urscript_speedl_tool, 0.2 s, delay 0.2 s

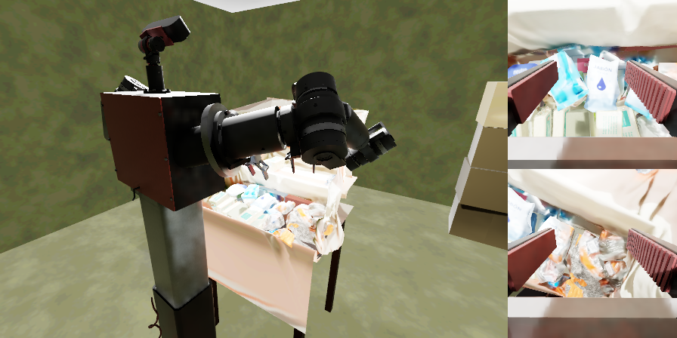R 220 384 1018, 17 96 22, 96 -11 -27, 79. L 31 450 1132, 31 86 40, 76 2 -64, 75. Camera 506, 0 34 94, 100 0 0

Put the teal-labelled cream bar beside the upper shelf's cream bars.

speedl(in_tool([0.000, 0.000, 0.000, 0.00, 0.00, 0.00]), a=5) # right
rq_move(16) # right
speedl(in_tool([-0.237, 0.068, 0.016, 0.03, 0.06, 0.02]), a=5) # left
rq_move(26) # left
